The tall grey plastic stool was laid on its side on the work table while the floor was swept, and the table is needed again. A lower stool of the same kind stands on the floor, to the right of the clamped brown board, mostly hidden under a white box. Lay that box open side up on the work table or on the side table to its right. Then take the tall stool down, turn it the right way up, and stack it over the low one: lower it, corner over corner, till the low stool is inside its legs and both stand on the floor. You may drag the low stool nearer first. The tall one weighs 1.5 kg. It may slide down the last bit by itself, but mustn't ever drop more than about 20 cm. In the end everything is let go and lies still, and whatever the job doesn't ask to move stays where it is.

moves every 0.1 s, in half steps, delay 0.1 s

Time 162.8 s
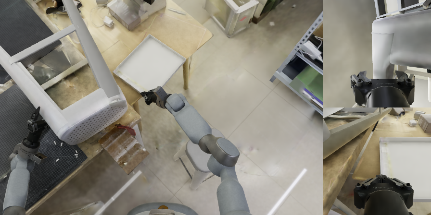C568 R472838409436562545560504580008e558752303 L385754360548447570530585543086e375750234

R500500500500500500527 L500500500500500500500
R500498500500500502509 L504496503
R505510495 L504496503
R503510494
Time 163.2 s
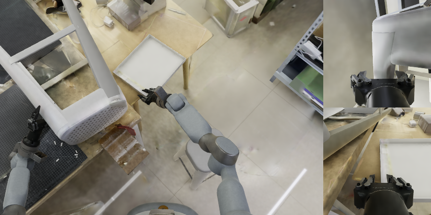C568 R471837410436561546560503580035e558751304 L385754360548447570530585543086e375750235

R503508494
R503508494
R503508494
R503508496
R502504498
hold
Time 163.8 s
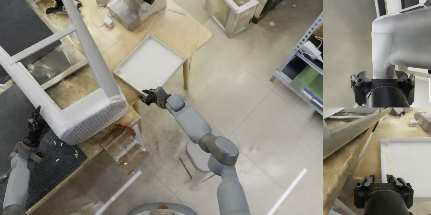C568 R472838410436562545560504580035e558752304 L385754360548448570530585543086e375750235

hold
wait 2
R509478493 L502502500498500500460
R516456488 L504506501498500500460
R516446488 L502504500498500500460
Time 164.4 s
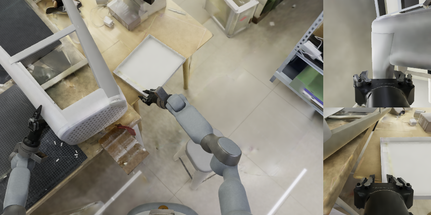C568 R475834408437563545561504579035e564752303 L385754360548448571530585543053e375750235

R508452487 L502502500500500500460
R504460488 L502504500500500500460
R503476494 L500504500498500500460e491488505
R503480496 L500504500498500500460e489484504
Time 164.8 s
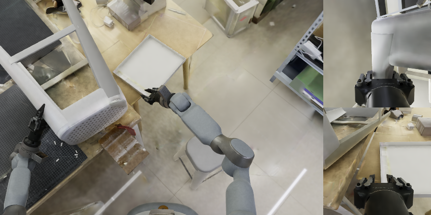C568 R476828406436562545560504580035e572751302 L385754360547447571531585543048e375750235

R505480497 L502504500
R506480499 L502506500
R504482499 L500504500
R504482501 L500504500
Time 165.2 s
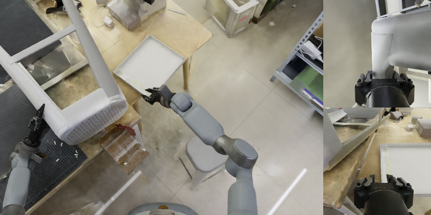C568 R477825405436562545560504580035e575751302 L385754360547447571531585543048e374748235

R504482501e515484508 L500504500
R504484501e515482508 L500504500
R506486501 L500504500
R502488500 L500504500
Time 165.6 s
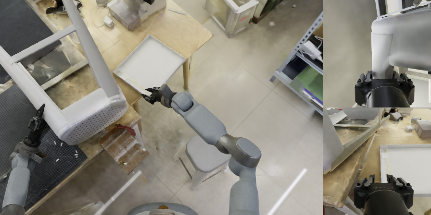C568 R477823405436562545560504580035e577749302 L385754360547447571531585543048e374748236

R502492502 L500504500
R500494502 L500504500e493492503
R502496502 L500504500e493492503
R502496502 L500504500
